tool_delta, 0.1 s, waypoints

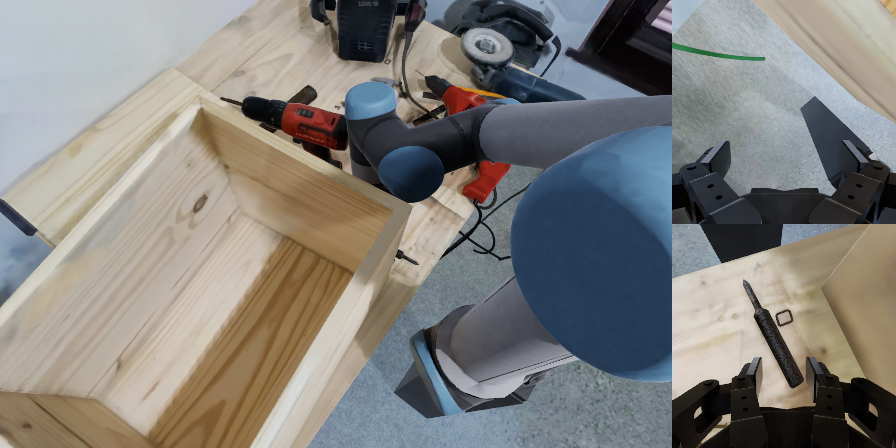R 87 759 354, 12 95 -29, -83 -6 -55, 37. L -317 487 -142, 1 100 -2, 98 -1 18, 85. Camera 799, 1 90 44, 100 -1 0

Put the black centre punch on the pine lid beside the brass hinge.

R500500517500500500500
